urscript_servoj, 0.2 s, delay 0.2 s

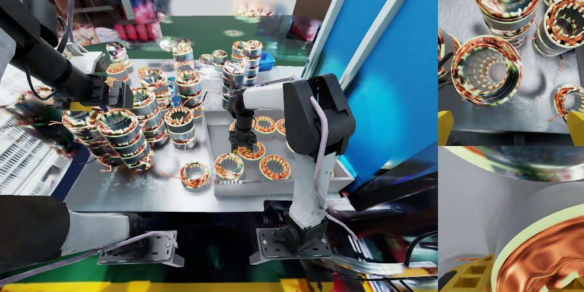R joints 21 115 82 -64 -1 25, 320 -104 49, -11 -2 -99, -6 -100 3, 26. L joints 13 76 98 -85 7 11, 268 276 319, 47 0 -88, 2 -100 1, 94. Camera -75 1 567, 64 -2 -77, -2 -100 1
servoj([0.3677, 2.0011, 1.4342, -1.1138, -0.0117, 0.4336]) # right
rq_move(185) # right
servoj([0.2328, 1.3310, 1.7122, -1.4828, 0.1176, 0.1922]) # left
rq_move(0) # left

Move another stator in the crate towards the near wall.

servoj([0.3675, 1.9495, 1.4875, -1.1305, 0.0031, 0.4260]) # right
rq_move(255) # right
